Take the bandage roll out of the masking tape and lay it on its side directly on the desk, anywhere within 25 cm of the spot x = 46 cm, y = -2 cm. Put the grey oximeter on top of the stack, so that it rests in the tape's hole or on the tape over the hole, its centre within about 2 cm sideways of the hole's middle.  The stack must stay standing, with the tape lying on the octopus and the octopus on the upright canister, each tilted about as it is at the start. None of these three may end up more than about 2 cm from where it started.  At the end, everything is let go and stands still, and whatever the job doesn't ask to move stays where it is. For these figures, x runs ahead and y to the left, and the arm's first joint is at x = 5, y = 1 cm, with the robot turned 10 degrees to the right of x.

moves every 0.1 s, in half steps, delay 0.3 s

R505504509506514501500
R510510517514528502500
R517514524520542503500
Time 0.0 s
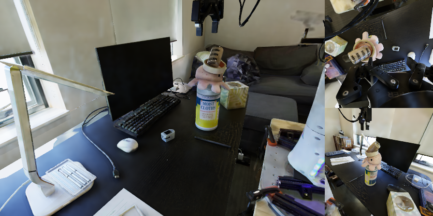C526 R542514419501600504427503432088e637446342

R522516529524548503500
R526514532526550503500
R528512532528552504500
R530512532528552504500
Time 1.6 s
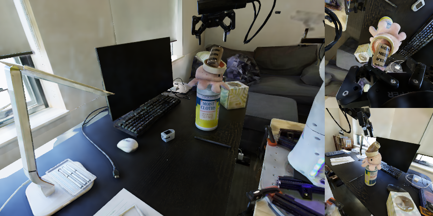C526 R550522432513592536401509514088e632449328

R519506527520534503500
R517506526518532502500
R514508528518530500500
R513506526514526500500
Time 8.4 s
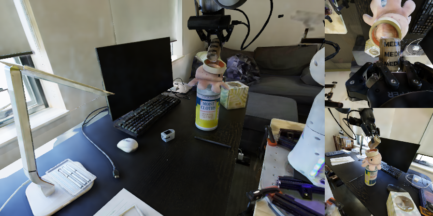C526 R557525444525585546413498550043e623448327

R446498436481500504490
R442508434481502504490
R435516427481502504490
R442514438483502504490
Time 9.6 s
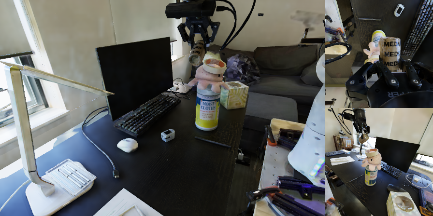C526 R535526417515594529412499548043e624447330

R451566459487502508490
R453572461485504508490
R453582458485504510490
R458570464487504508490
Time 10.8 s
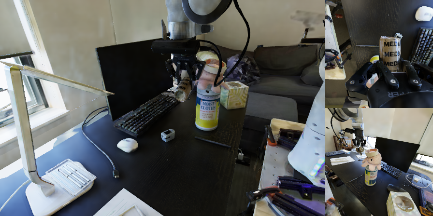C526 R521555402507599511412500548043e615444342

R464578467485504508490
R460580466485504508490
R459588462485504510490
R464574465485504508490
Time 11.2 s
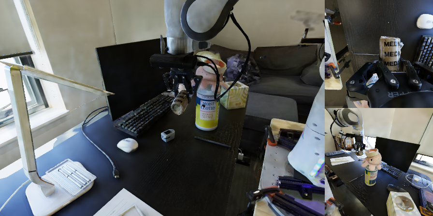C526 R518568398503600505412500548043e609443349

R464578465485504508490
R462580465485504510490
R459588462483504510490
R464574465485506508490
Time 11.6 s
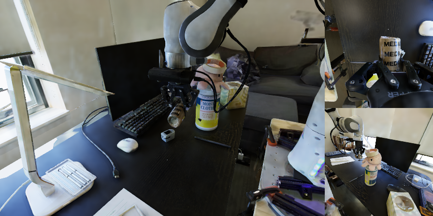C526 R515578394500600500412500547043e604444356

R466578467483506508490
R464582469483506508490
R461586471483504510490
R465576475485504508490
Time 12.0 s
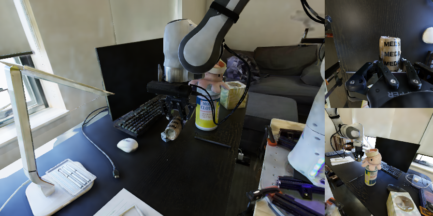C526 R511590390496600493412500547043e595446366

R468572482487504506490
R469562490491502507490
R471554494493502505490
R472546496495500505490
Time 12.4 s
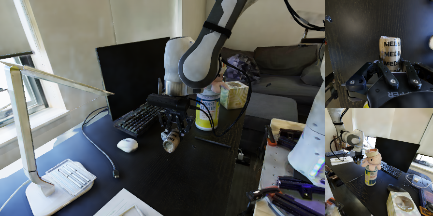C526 R509602386493599486413501549043e588451375

R474538499
R476532501
R478526501
R478522501497502504490
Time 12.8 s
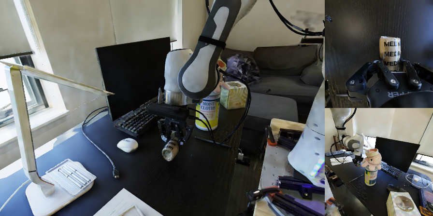C526 R508608385492598484413501549043e584454381

R478522501
R478522501
R480518501
R480512501
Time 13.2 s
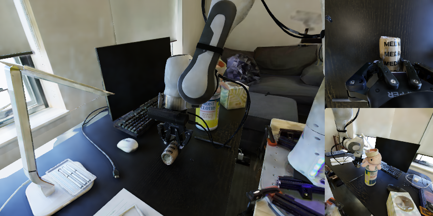C526 R508612384491598483413501549043e580457383

R481506504
R481502504
R481500506
R485502504
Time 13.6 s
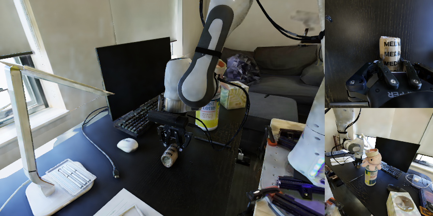C526 R507614384491598483413501549043e579458385

R490502503
R496502499
hold
hold
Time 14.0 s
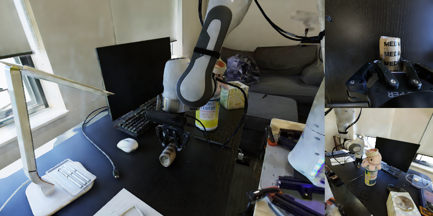C526 R505614384490598483413500549043e578459385

hold
hold
R500500498498500500540
R500500500498500500540
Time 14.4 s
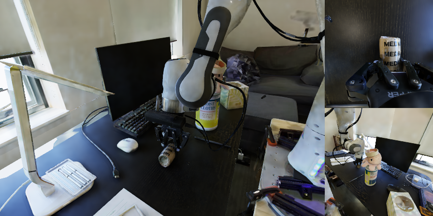C526 R505615385490598483413500549043e578459386

R500500500498500500540
R500500500498500500538
R500500500498500500528
R500500500498500500519
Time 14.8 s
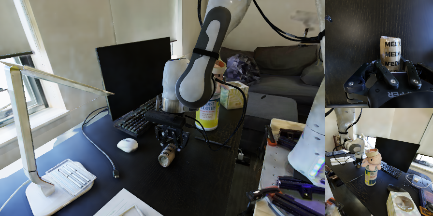C526 R505615384490598483413500550055e578459386

R502500500500500500509
hold
hold
R505466505
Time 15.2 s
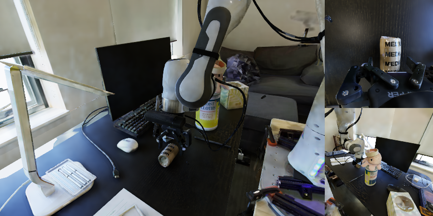C526 R505615384490598483413500550088e578459386

R509434511
R511414526507508493500
R517402539516514484500
R515416554525522477500
R509434566530528474500
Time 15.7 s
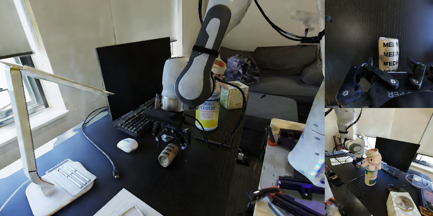C526 R504611386489598482414500551088e580457384

R502462573532532472500
R498484578530534472500
R494500578528532473500
R491508569525530477500
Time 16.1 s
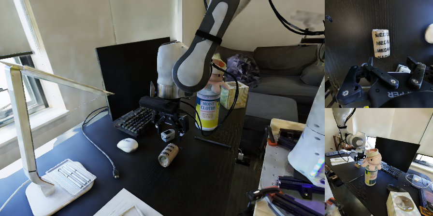C526 R504602393496600492420502559088e584453378

R486512559521524479500
R489512539514516484500
R488508531512514485500
R490506529512512487500
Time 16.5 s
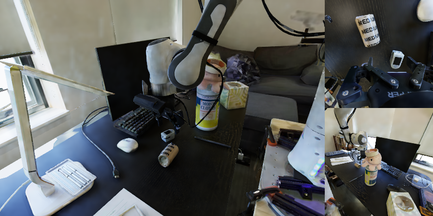C526 R504601405509599506431502573088e581455378

R492502527511510489500
R493500525511510489500
R493500523511508489500
R493500523511508489500
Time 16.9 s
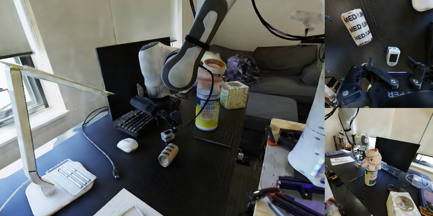C526 R503603409514599509436502577088e577457379

R493500521511508489500
R494498517511506491500
R494498511509504493500
R497496508507502495500
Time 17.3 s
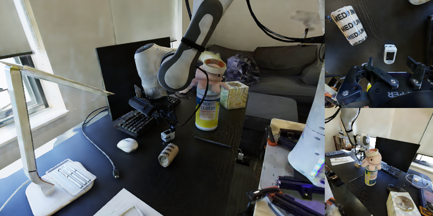C526 R503604412517598511439501579088e575459380

R497494504505500495500
R499492504504500497500
R499492504504500497500
R498494502
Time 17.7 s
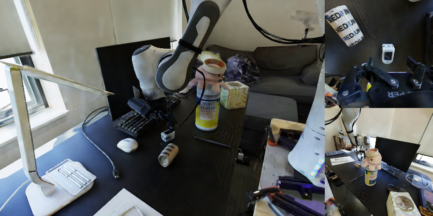C526 R502605414519597513441501581088e573460380

R500494500
hold
hold
hold
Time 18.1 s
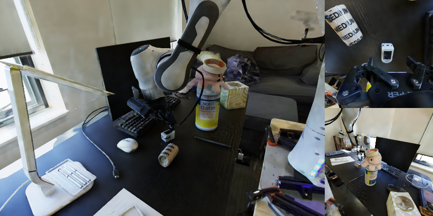C526 R502604414520597514441500581088e573460379

hold
hold
hold
hold
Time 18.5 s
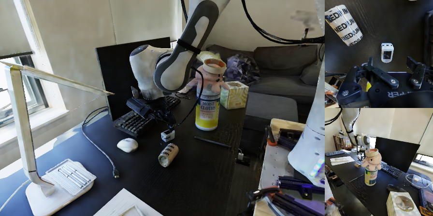C526 R502604414521597515441500581088e572460379

R506518503
R509532505
R511544508
R509550505
R506548503
R500542502
R498536502
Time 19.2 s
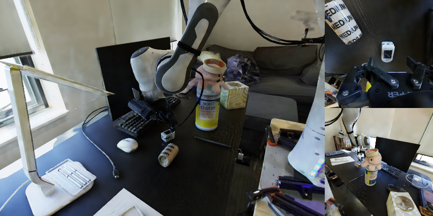C526 R504607415523596515441501581088e571461380

R496532501499502506500
R496530501
R494532501
R494528499
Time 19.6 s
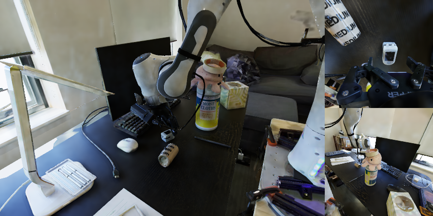C526 R505611416523596515441502581088e570463381

R492522499
R490516497
R488512498
R488512498
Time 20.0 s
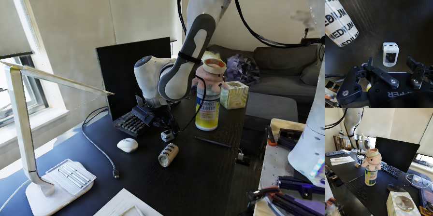C526 R506613416524596515442502582088e569464382

R488512498
R492510497
R496508497
R500504498
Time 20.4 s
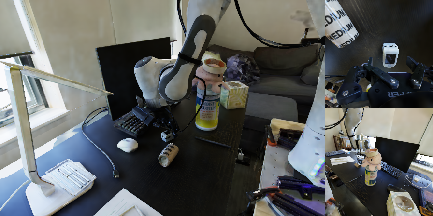C526 R506614416523596515442501581088e568465382

hold
hold
hold
hold
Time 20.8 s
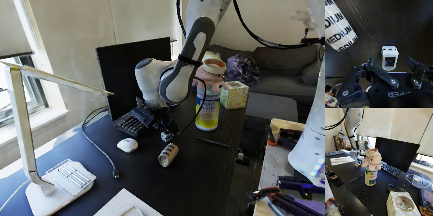C526 R505615416521597515442500581088e568465382

R502498498500500500460
R502496498500500500460
R502496500500500500460
R500496500500500500460
R500496500500500500460
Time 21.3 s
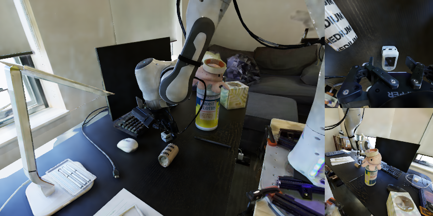C526 R505615416521597514442500581075e568465382

R500496500500500500460
R500496500500500500460
R500496500500500500464
R500496500500500500465
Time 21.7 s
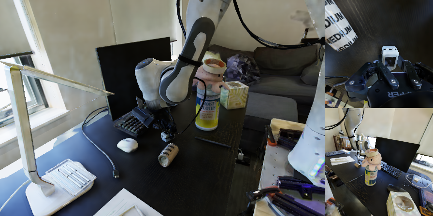C526 R505615416521597514442500581040e568465382

R500496500500500500465
hold
hold
hold
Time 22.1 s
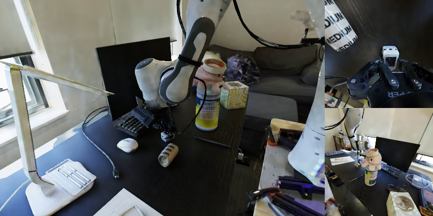C526 R505615416521597515442500581035e568465382

hold
R504462499
R504422499
R512378502504500501490
R520346501506500501490
R536332501506498501490
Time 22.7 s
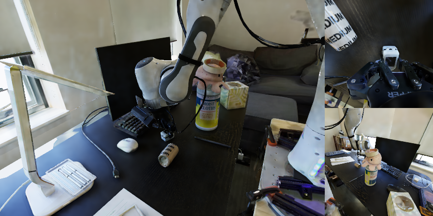C526 R504613417520597515442499581035e569464381

R551328499506498501490
R561334500504496501490
R566338501504496501490
R568342505504496501490
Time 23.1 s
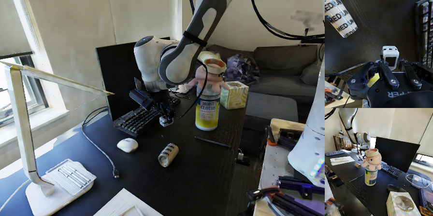C526 R505591419518596521443493582035e582454374

R569344509504498501490
R569346513504498503490
R569348513504498503490
R571350513504498503490
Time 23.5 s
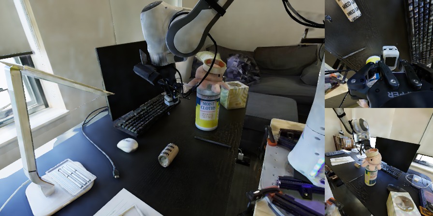C526 R512567421516595526443487581035e599446365

R575352514504496503490
R584360517504496503490
R592366518504496503490
R598396519
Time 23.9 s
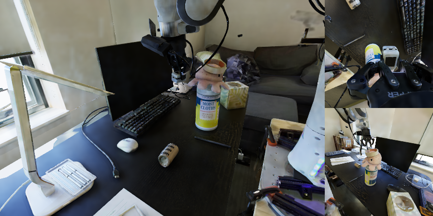C526 R519547424513594530444482581035e613443357

R599422517500496500490
R599446517500496500490
R573468512
R577486514500496498490
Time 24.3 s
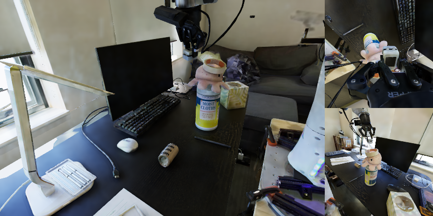C526 R531527427511593534444477580035e628443348

R582496519502496498490
R596502525
R578502522
R565516525504496501490
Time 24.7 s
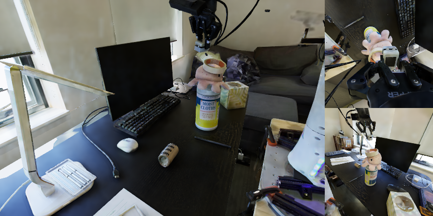C526 R543522429509593535445475580035e639446342

R549528527504494501490
R539536529504494501490
R531536528504494501490
R517532526502494498490
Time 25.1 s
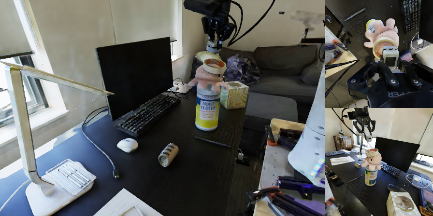C526 R555525432510593536446474580035e645449338

R507526523502494498490
R499520522502494498490
R495518522
R495516524
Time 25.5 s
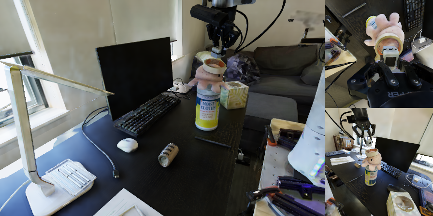C526 R559530433509592537446474580035e647450336

R495516524
R495518526
R493516525
R493510525
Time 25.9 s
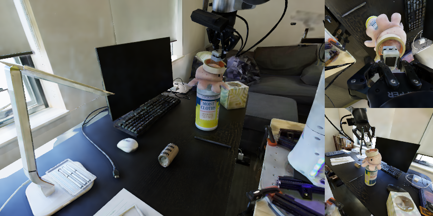C526 R559533433508592538445473579035e647450336

R495506524
R495502524
R495500522
R495500522
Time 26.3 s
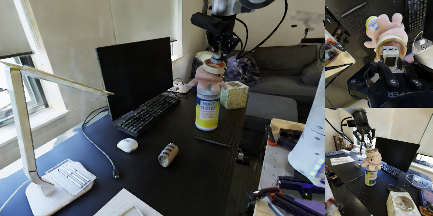C526 R559535434508592538444473578035e646450336

R495500520
R496498516
R495496509
R495494505
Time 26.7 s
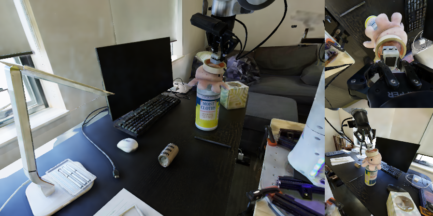C526 R559536435508592538444473578035e645449337

R496494501
R498496498
R501498496
R503498496
